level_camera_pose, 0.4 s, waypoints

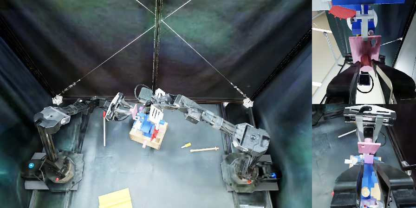R -30 910 436, -67 72 20, 26 -3 96, 13. L -89 970 459, 90 -26 -34, 35 0 94, 17. Camera 1231, 3 89 45, 100 -3 0
R492727359433572520526497596013 L478743365590474466535500594017

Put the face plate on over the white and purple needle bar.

R492727359433572520526497596000 L480742364591474467535500594002
